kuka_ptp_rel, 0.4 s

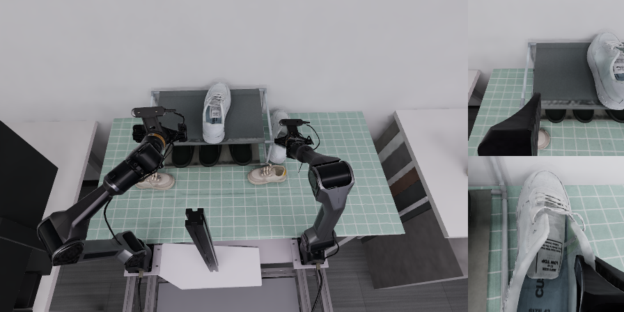R joints 10 101 -52 -77 17 88, 434 -291 95, 65 -19 -74, -15 -98 12, 7. L joints -50 68 -74 46 65 -56, 308 174 370, 81 1 -58, 1 -100 -1, 99. Camera -187 -15 1040, 50 -3 -87, -4 -100 1

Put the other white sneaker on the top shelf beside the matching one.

R: PTP_REL {A1 -0.03, A2 -0.12, A3 0.14, A4 -1.02, A5 -0.01, A6 0.94}
R: GRIP(0.0)
L: GRIP(99.5)
